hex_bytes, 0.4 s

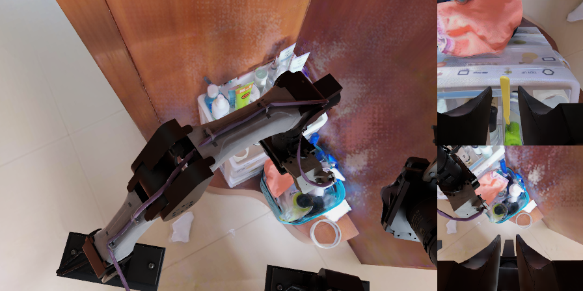R 250 470 83, 11 71 70, 99 0 -16, 17. L 129 732 228, 10 97 -23, -88 -2 -48, 30. Camera 1028, 0 95 31, 100 0 0

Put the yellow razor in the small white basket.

800800800800800800D157EC8178CE7C47FF7F1A78
